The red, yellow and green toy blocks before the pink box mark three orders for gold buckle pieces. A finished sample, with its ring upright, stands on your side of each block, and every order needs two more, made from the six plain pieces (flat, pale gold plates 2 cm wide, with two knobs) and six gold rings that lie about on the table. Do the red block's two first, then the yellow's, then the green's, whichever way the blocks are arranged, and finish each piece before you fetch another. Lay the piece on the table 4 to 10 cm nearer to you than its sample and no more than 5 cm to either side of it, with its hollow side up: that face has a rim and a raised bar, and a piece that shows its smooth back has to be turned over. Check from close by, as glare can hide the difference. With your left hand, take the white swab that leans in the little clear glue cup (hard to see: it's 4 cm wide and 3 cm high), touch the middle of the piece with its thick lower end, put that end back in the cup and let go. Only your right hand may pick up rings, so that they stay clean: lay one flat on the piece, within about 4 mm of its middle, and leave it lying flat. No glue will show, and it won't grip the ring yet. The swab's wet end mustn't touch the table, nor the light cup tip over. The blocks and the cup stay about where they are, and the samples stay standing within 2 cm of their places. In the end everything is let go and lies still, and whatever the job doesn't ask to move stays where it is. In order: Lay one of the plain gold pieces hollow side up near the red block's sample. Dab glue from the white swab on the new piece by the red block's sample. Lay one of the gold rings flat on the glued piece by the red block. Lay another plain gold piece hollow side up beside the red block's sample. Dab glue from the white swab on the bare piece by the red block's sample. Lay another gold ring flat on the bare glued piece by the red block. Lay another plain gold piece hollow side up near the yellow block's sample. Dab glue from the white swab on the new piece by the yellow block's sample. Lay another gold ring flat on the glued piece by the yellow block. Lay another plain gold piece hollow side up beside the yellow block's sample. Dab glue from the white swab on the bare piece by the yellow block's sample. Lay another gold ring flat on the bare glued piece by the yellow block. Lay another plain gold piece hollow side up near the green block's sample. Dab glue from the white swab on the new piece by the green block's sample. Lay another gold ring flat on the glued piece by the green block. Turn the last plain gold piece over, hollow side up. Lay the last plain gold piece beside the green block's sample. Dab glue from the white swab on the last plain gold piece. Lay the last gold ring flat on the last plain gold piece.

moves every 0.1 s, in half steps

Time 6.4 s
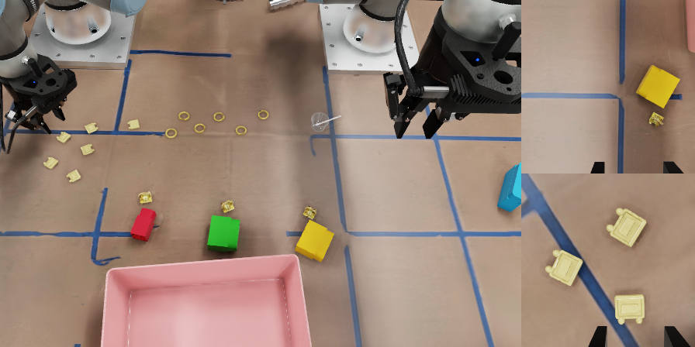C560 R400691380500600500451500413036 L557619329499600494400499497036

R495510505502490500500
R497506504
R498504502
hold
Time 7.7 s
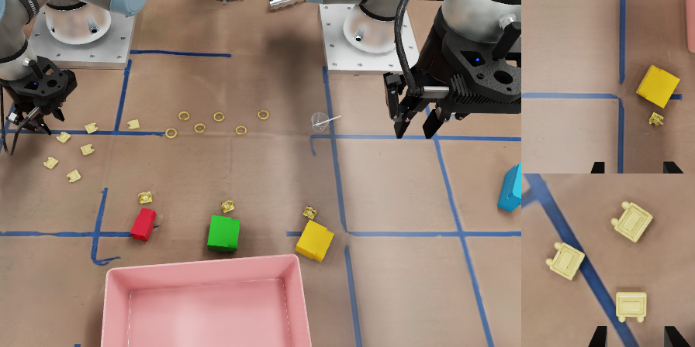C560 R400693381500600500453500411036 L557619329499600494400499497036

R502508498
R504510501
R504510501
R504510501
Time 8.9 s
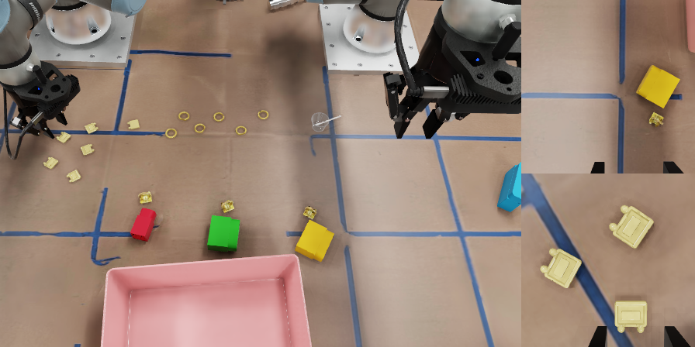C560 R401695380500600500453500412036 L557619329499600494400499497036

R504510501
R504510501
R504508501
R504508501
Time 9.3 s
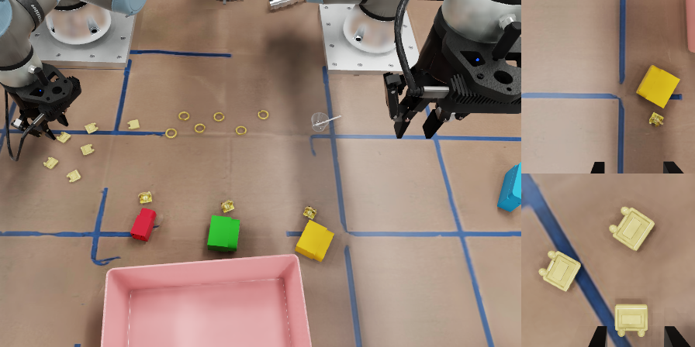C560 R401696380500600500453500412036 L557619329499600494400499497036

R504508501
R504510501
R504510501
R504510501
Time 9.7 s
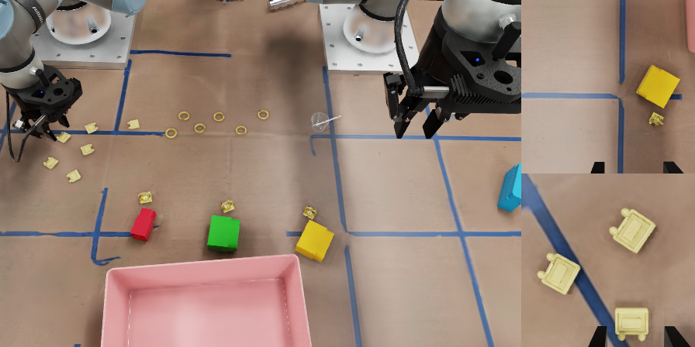C560 R401697380500600500453500412036 L557619329499600494400499497036

R504510501
R504510501
R504508501
R504508501
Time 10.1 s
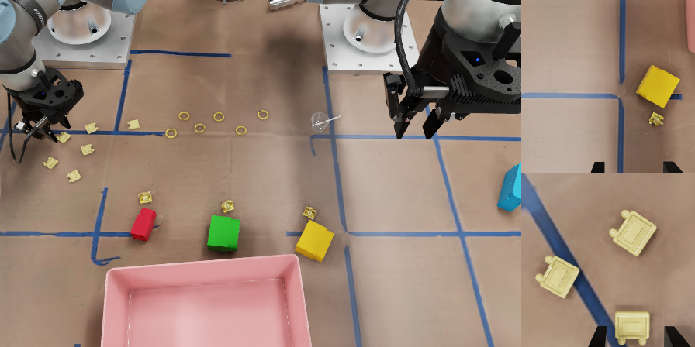C560 R401698380500600500453500412036 L557619329499600494400499497036

R504508501
R504510501
R504510501
R504510501
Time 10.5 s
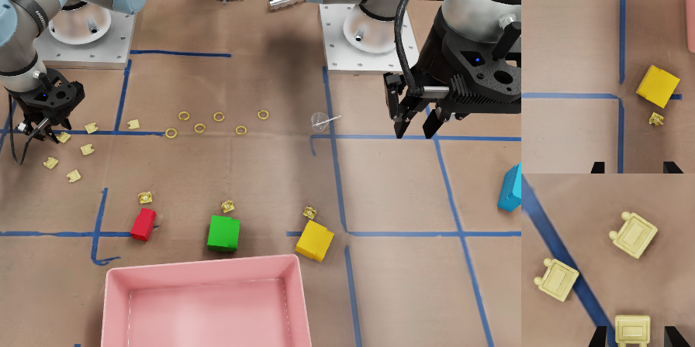C560 R402699380500600500453500412036 L557619329499600494400499497036

R504510501
R504508501
R504508501
R504508501
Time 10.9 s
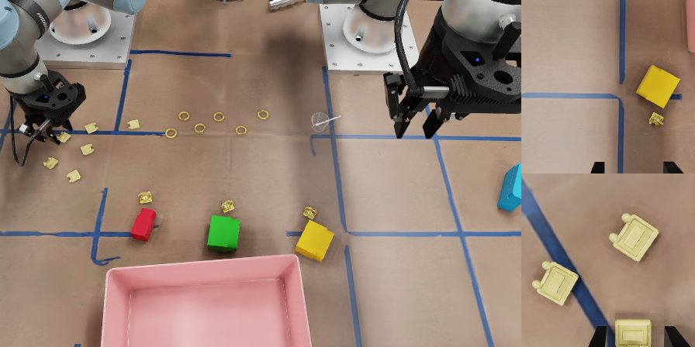C560 R402700380500600500453500412036 L557619329499600494400499497036

R504508501
R504506501
R502506500
R502504500
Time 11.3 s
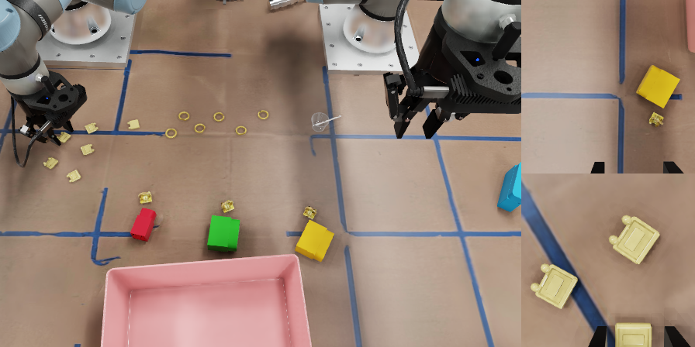C560 R402701379500600500453500412036 L557619329499600494400499497036

R502504502
R502504502
hold
hold
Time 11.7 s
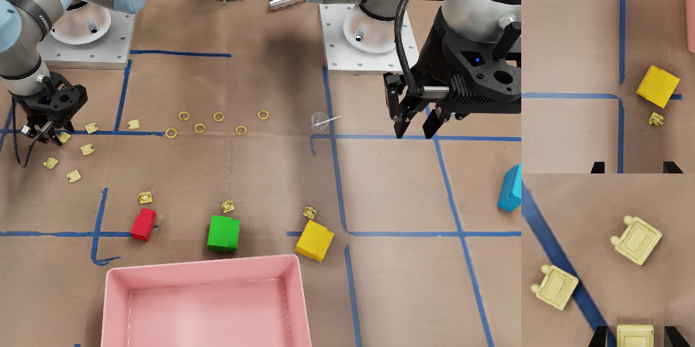C560 R402701380500600500453500412036 L557619329499600494400499497036

R500502500
hold
hold
R500502500
hold
hold
R500502500
hold
hold
R500502500
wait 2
R500502500
hold
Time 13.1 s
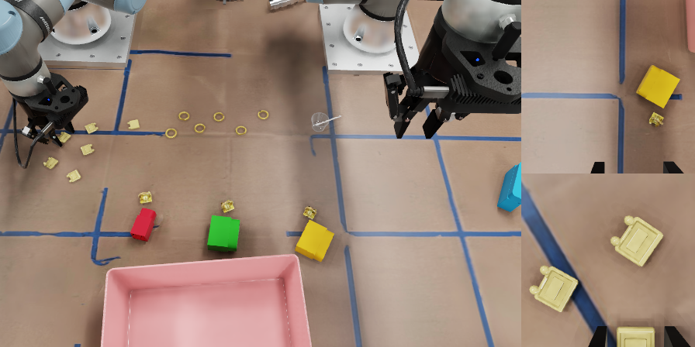C560 R402702380500600500454500411036 L557619329499600494400499497036

R500500500
hold
R500498500
R500496502
R500494502
R500492500
R498492500
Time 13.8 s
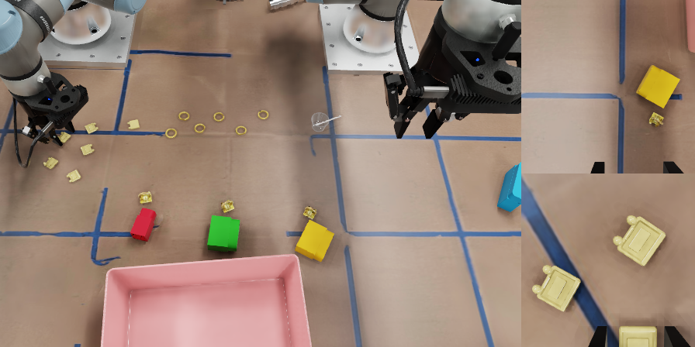C560 R402702380500600501454501411036 L557619329499600494400499497036

R498494498
R498496498
R498498498
R498500498
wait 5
R500500500500502500494
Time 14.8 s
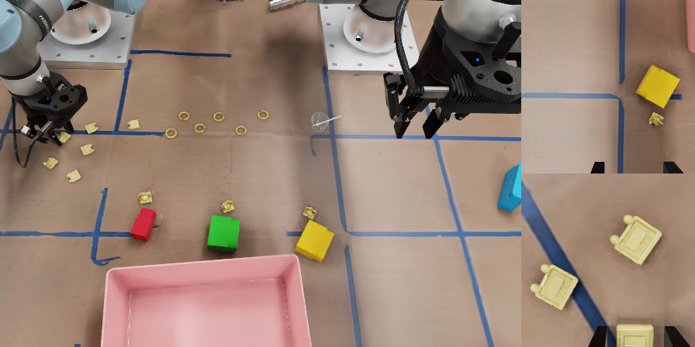C560 R402701380500600500453500411036 L557619329499600494400499497036

R500500500500502500494
R500500500500502500494
hold
hold
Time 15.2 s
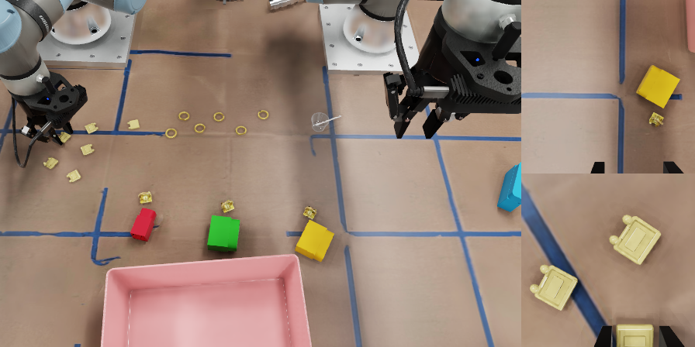C560 R402701380500600500453500412030 L557619329499600494400499497036

hold
hold
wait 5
R500500500500500500482
R502500500500500500482
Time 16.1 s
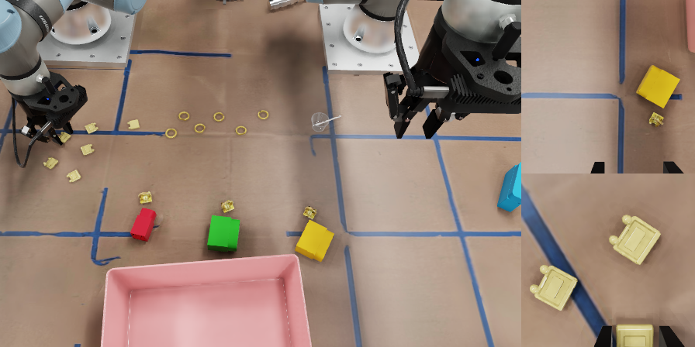C560 R402701380500600500453500412030 L557619329499600494400499497036

R502500500500500500482
hold
R500500500500500500492
R500500500500500500492
R500500500500500500492
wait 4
R500468500
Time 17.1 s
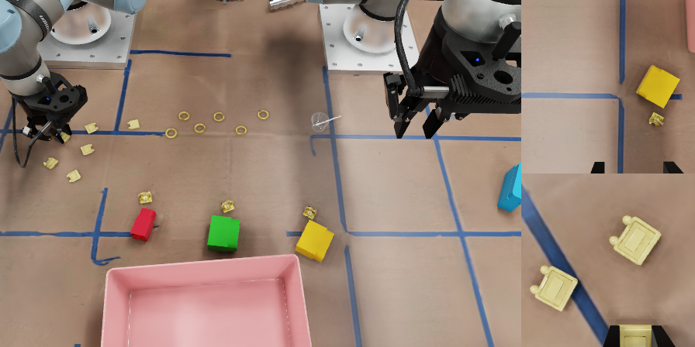C560 R402701380500600500453500412020 L557619329499600494400499497036

R500436500
R500438500
R500450500
R500470502
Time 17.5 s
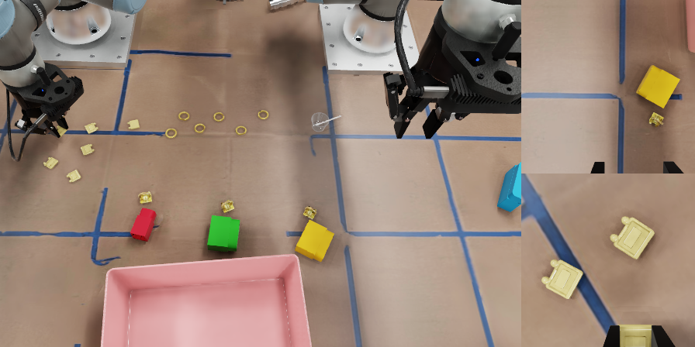C560 R402695380500600500453500412020 L557619329499600494400499497036

R500484502
R500494500
hold
R500504500
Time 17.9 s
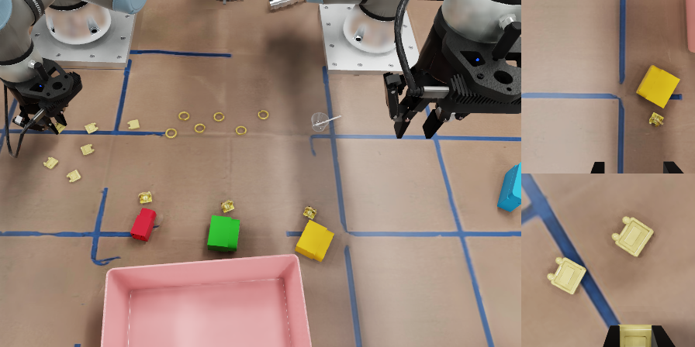C560 R402693380500600500453500412021 L557619329499600494400499497036

R500506500
R500506500
R500506500
R500506502
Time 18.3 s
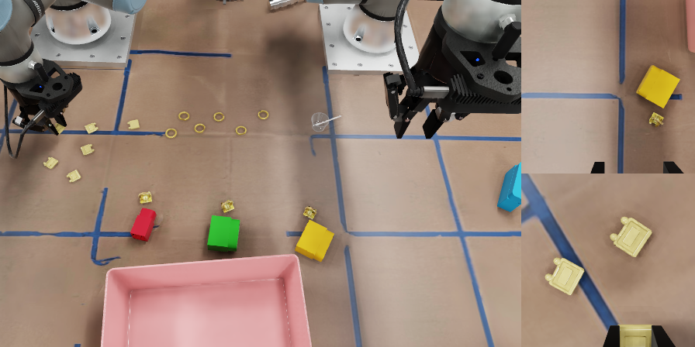C560 R402693379500600500453500412021 L557619329499600494400499497036

hold
hold
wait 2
R503498496
R512498490500504500490
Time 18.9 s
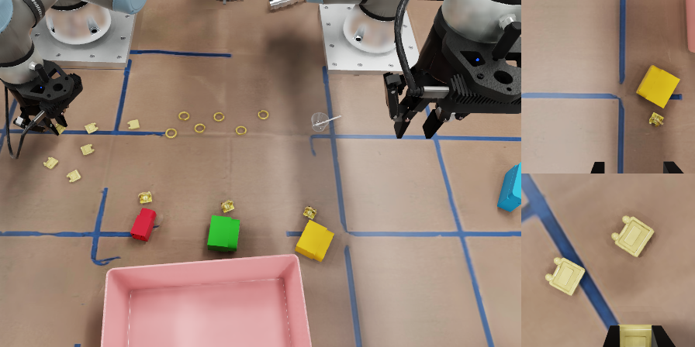C560 R402694380500600500453500412021 L557619329499600494400499497036

R526498478500512500490
R543498463500520500490
R562498450500528500490
R580502441498534500490
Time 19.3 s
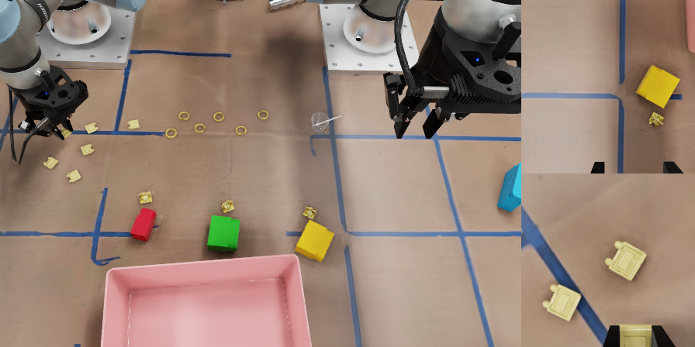C560 R406694377500600501448500415021 L557619329499600494400499497036

R599504435498538500490
R616508434498542500490
R628512434500544500490
R637516439500544500490
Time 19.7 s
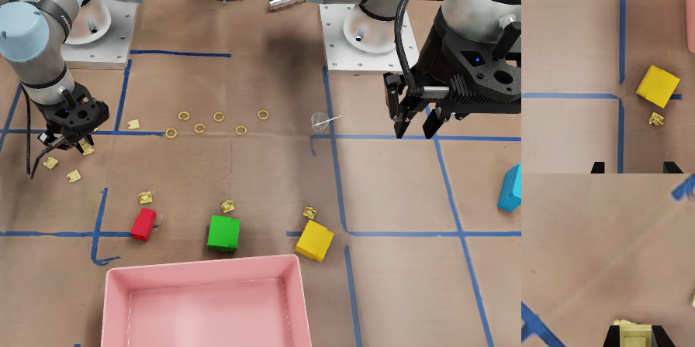C560 R420695369500600500433500426021 L557619329499600494400499497036

R640518446500544500490
R636520456500542500490
R626520464500536500490
R607518473500530500490
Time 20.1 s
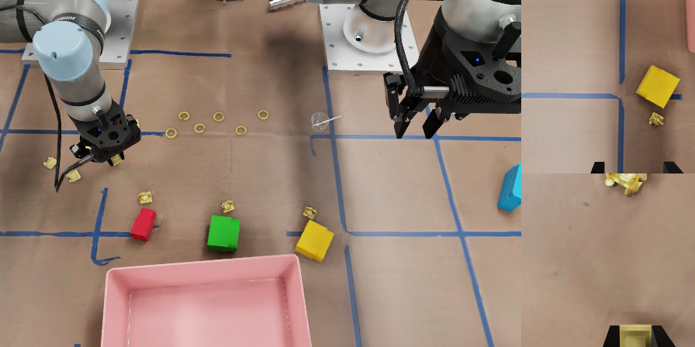C560 R436697363500600501421501439021 L557619329499600494400499497036

R580512482500522500490
R553508487500514500490
R532504494498508500490
R517502495
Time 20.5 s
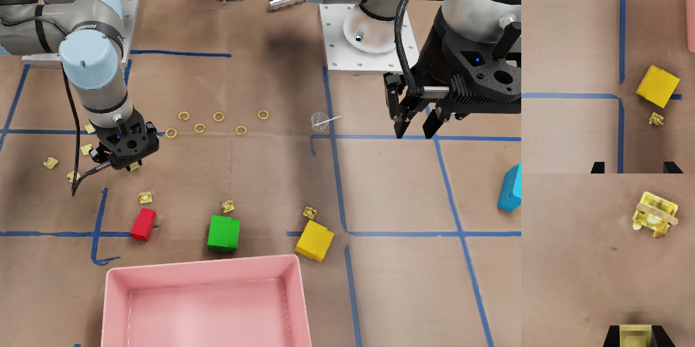C560 R443699362500600501417501444021 L557619329499600494400499497036

R509500497
R507498497
R504498499
hold
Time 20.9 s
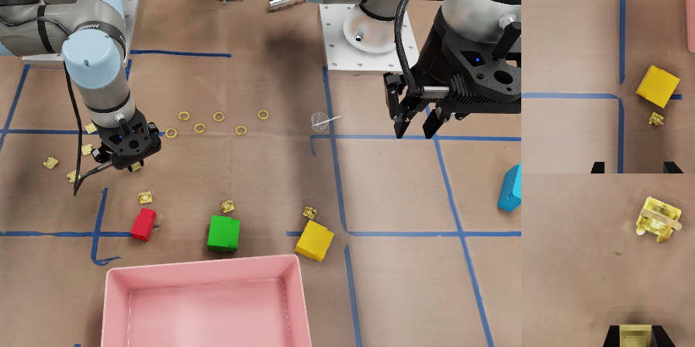C560 R444699361500600500417500445021 L557619329499600494400499497036

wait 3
R498506498
R498514500
R498518500
R498520500
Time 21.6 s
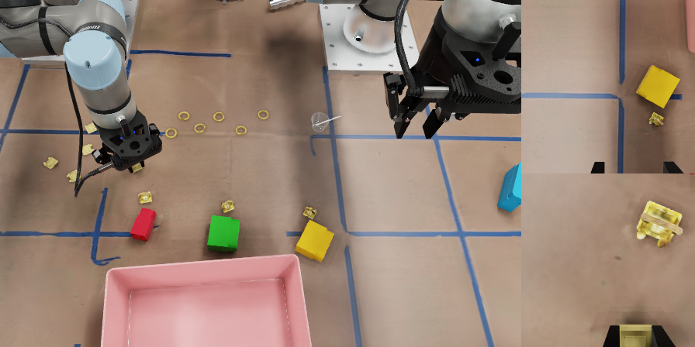C560 R444699361500600499417500445021 L557619329499600494400499497036

R500516502
R500512502
R499508504502500500515
R499504504502500500515
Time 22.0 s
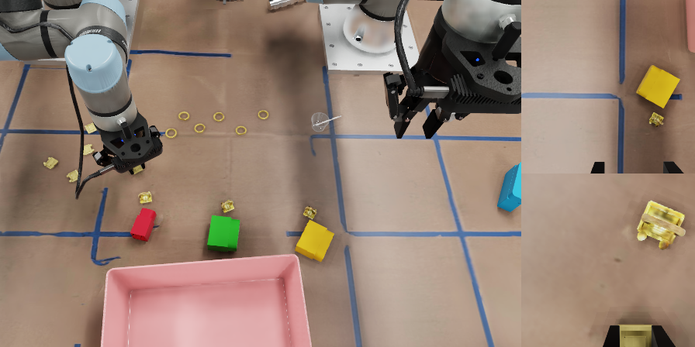C560 R444701361500600500417500445021 L557619329499600494400499497036

R497504504502500500515
R497502504502500500515
R498502502502500500512
hold
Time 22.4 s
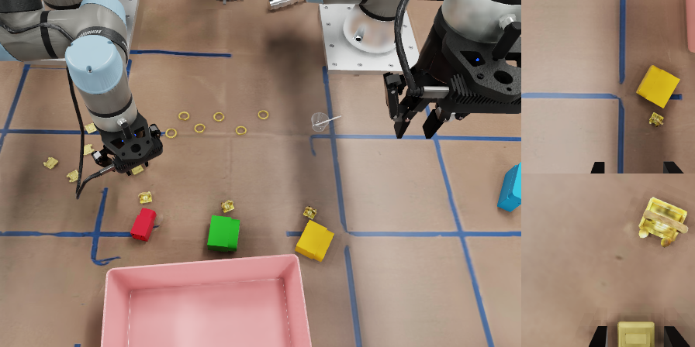C560 R444701361500600500417500445036 L557619329499600494400499497036

hold
hold
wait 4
R502476500
R502452500
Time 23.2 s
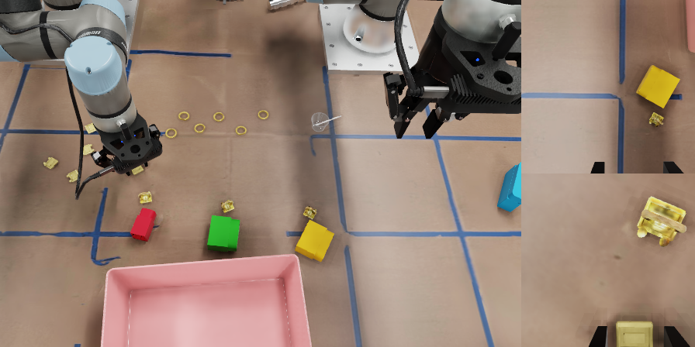C560 R444701361500600501417501445036 L557619329499600494400499497036

R502452500
R500460500
R500474500
R500486500
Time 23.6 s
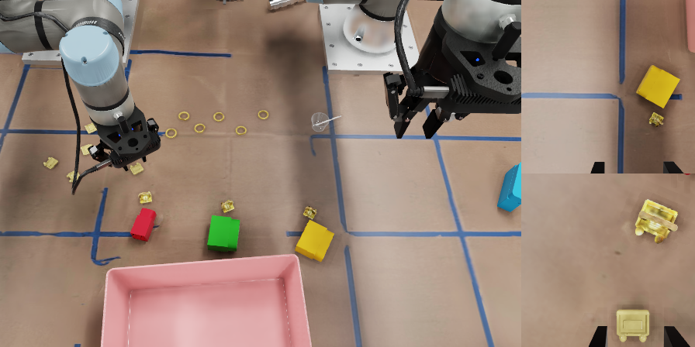C560 R444696361500600501417501445036 L557619329499600494400499497036

R500492500
R500496500
hold
hold
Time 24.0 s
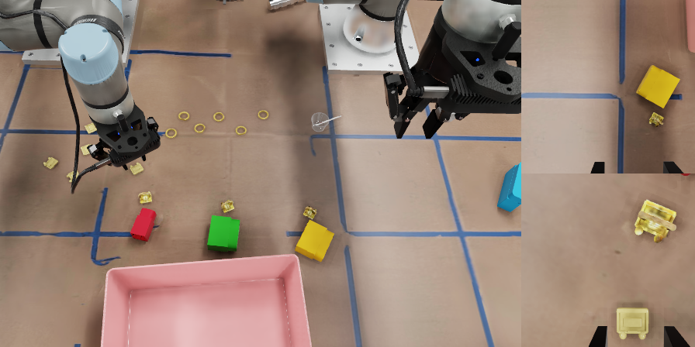C560 R444695361500600501417501445036 L557619329499600494400499497036

hold
R480500498500508500500
R424502494500526500500
R350504497500552500500
R281506507500574500500
R243508525500590500500
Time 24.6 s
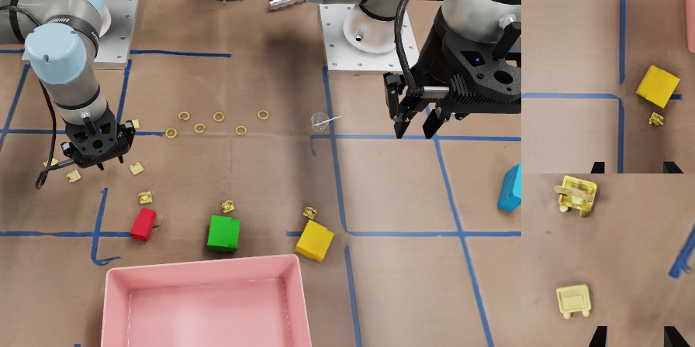C560 R429695360500600500408500461036 L557619329499600494400499497036

R292508525500574500500
R310508539500570500500
R355506539500556500500
R399506530500538500500
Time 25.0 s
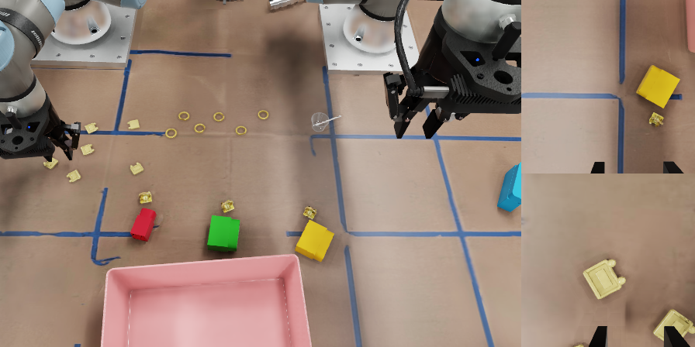C560 R405696364500600500401500490036 L557619329499600494400499497036

R437504521500524500500
R467504512500514500500
R485502505500506500500
R493502503
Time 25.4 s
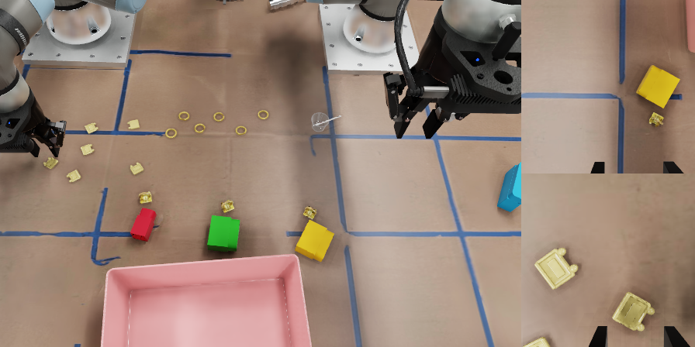C560 R399696366500600500400500497036 L557619329499600494400499497036

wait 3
L500502502
L499508506500506500500
L500516512500514500500
L500526520500524498500
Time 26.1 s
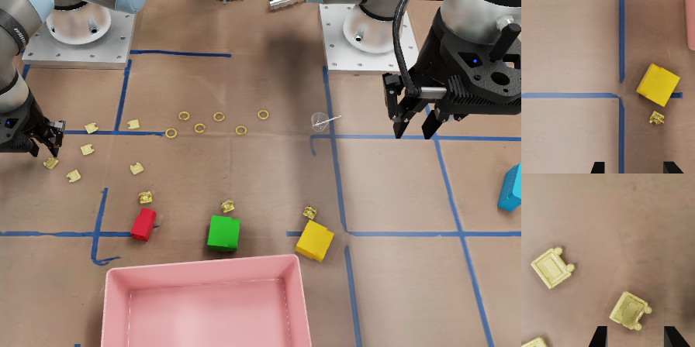C560 R398696366500600500400500498036 L557620330499600494400499499036

L501538531500534498500
L501550541500542498500
L499560551501552496500
L499570559501560496500
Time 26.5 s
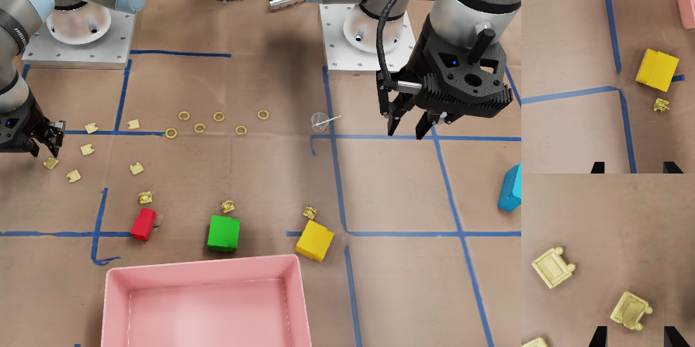C560 R399696366500600500400500498036 L557626334499600495401500516036

L500580569503566496500
L498588577503574496500
L499596585503578496500
L499602593503582496500
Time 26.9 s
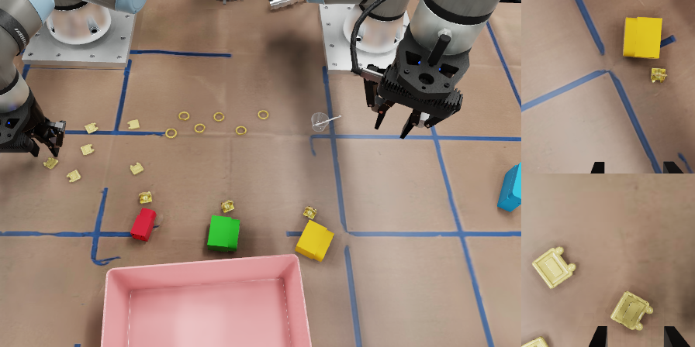C560 R399696366500600500400500498036 L557636343499600496410501544036

L498606599503586496500
L499610606503588496500
L498612609503590496500
L498614613503590496500
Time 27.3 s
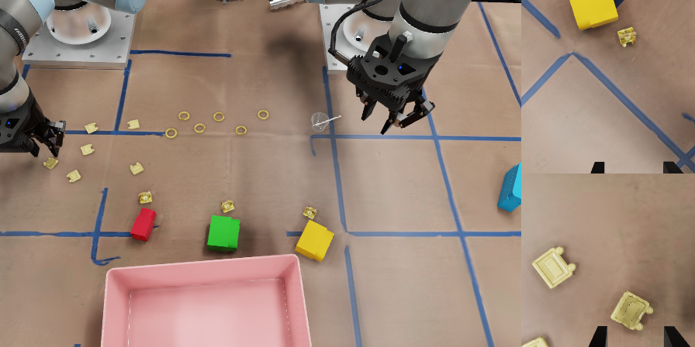C560 R399696366500600500400500498036 L556649356499600497432501573036

L497612615503590496500
L497610615502588498500
L497606615502586498500
L496602613502582498500
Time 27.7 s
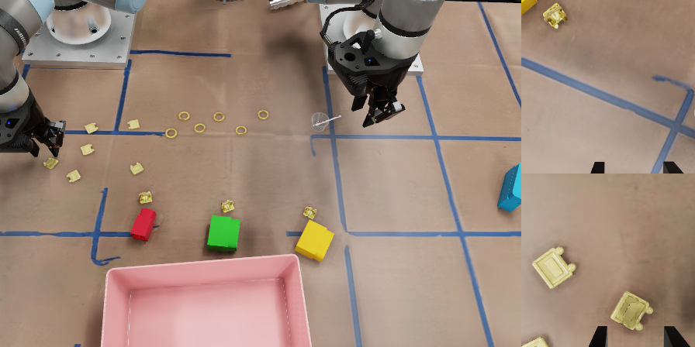C560 R399696366500600500400500498036 L556663369500600499463501593036

L497596607502578498500
L496590601502572498500
L497580593500564498500
L497570583500558500500
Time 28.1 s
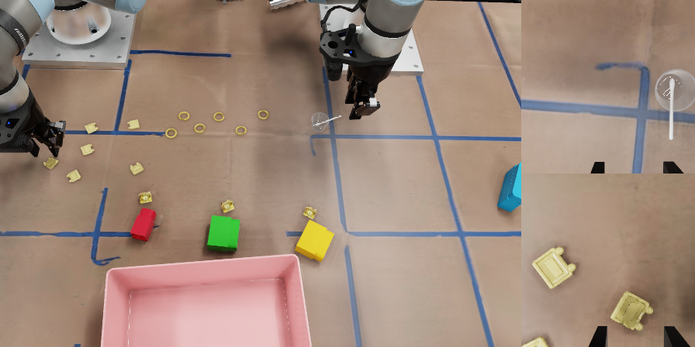C560 R399696366500600500400500498036 L555674382500600500493500600036

L497560573500548500500
L498548558500538500500
L498534542500528500500
L499522526500518500500
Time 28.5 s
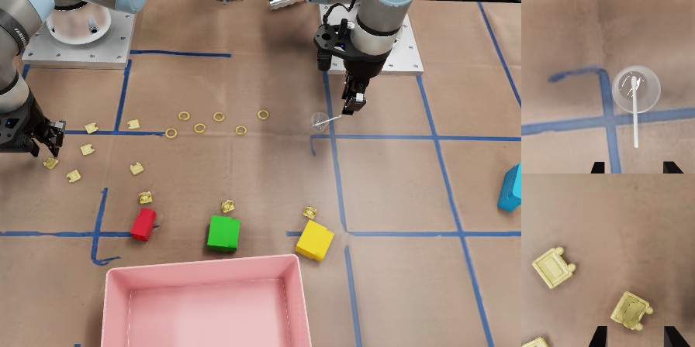C560 R399696366500600500400500498036 L555680389500600500511500599036

L499512514500510500500
L499506506
hold
hold
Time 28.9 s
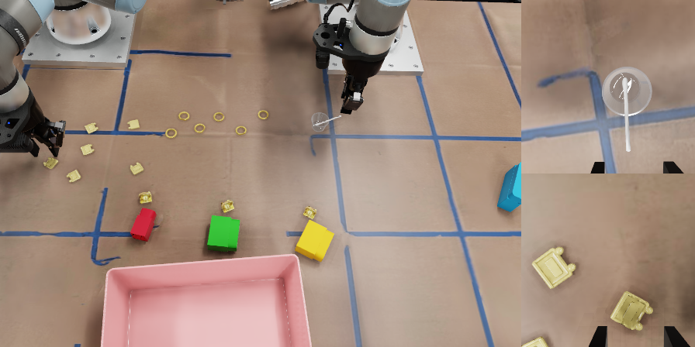C560 R399696366500600500400500498036 L555681390500600500514500599036

hold
hold
L498512502500500500491
L494522501500500500490
L492534501500500500491
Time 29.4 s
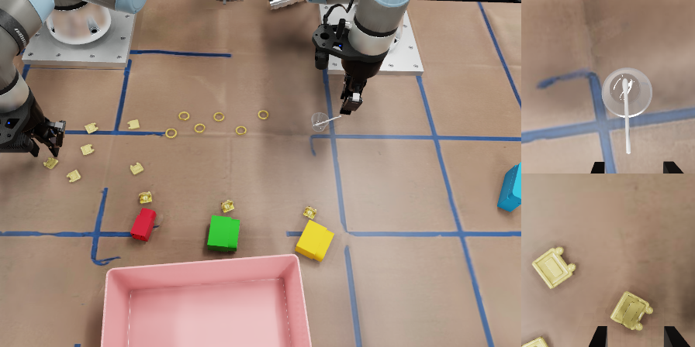C560 R399696366500600500400500498036 L555682390500600500514500599036

L490542500
L490546500502500500495
L490546500
L489544502
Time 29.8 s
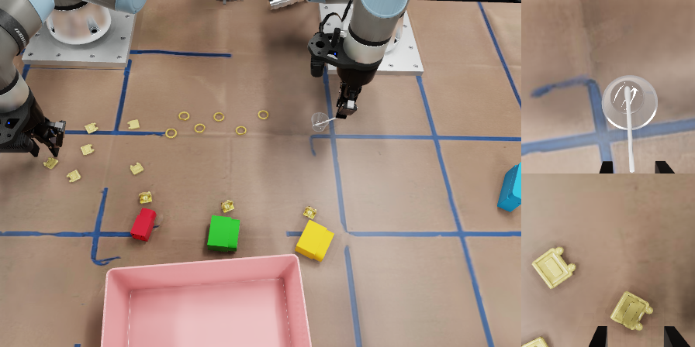C560 R399696366500600500400500498036 L554687390500600500514500599026

L491540503
L491538503
L494528501
L496518501500500500492
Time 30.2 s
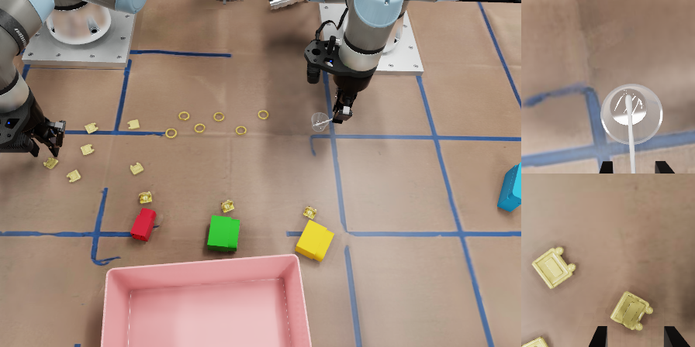C560 R399696366500600500400500498036 L553691391500600500514500599026

L498510500500500500492
L498506500500500500492
hold
hold
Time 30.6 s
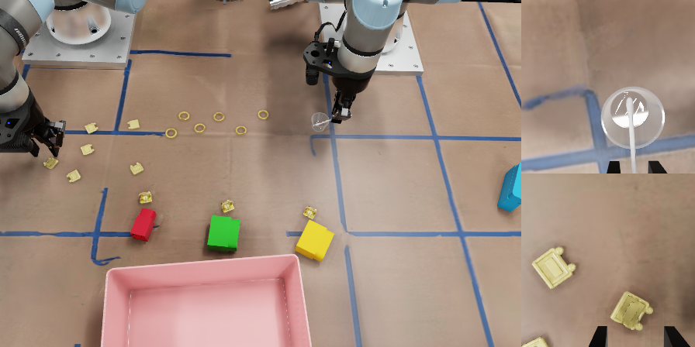C560 R399696366500600500400500498036 L552693391500600500515500599018

hold
hold
hold
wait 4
L500500500500500500482
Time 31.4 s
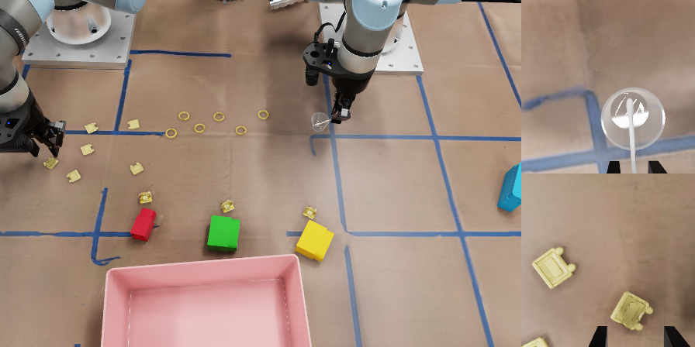C560 R399696366500600500400500498036 L552693391500600500514500599018

L500500500500500500482
L500500500500500500482
hold
L500500500500500500490
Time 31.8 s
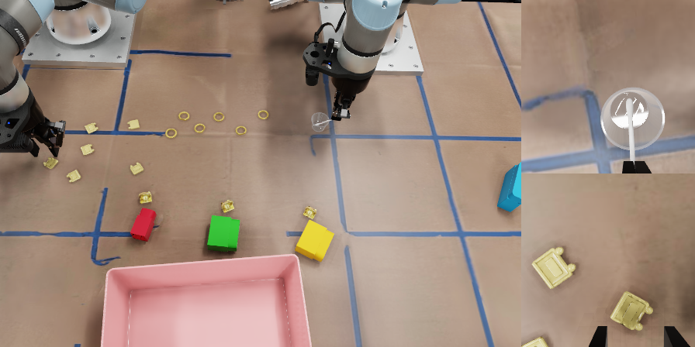C560 R399696366500600500400500498036 L552693391500600500514500599002

hold
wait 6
L500464500
L500430500
L500432498
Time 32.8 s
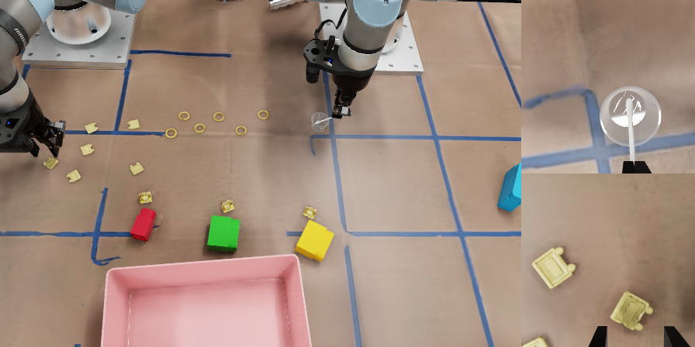C560 R399696366500600500400500498036 L552691391500600501514499599002

L500446498
L500466500
L500482500
L500490500
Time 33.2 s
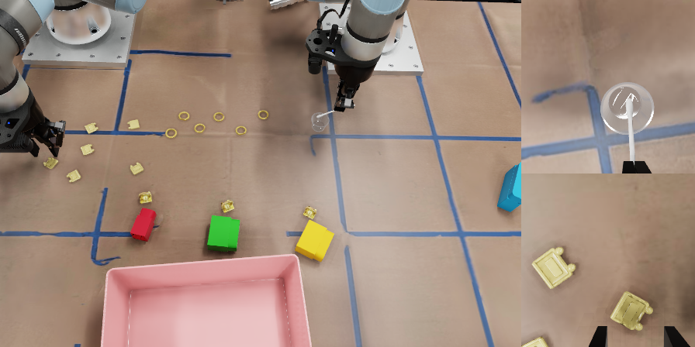C560 R399696366500600500400500498036 L552685391500600501514499599002

L500494498
hold
hold
hold
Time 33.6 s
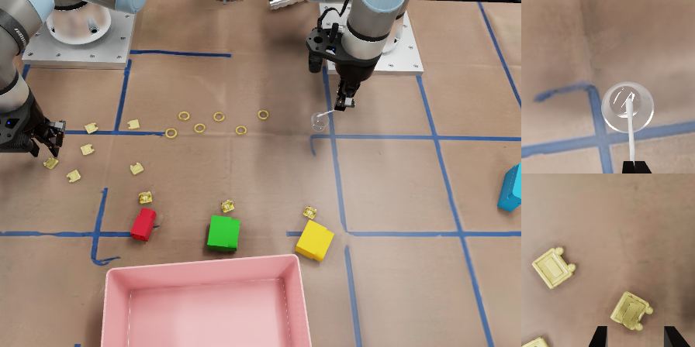C560 R399696366500600500400500498036 L552684391500600500514500599002

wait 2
L495500493
L478492474
L453480445
L416470412
L375464382
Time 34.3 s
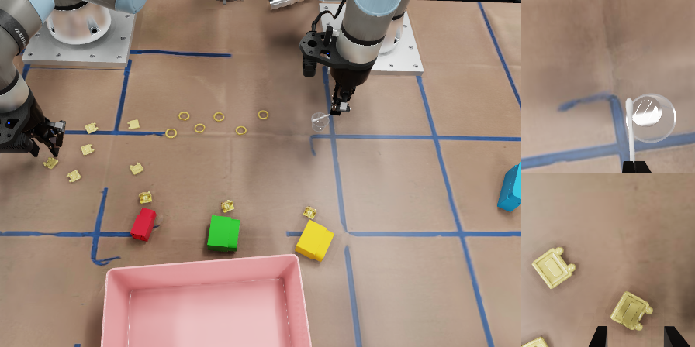C560 R399696366500600500400500498036 L548682385500600500514500599002

L328466361
L279474352
L315484387
L279500395
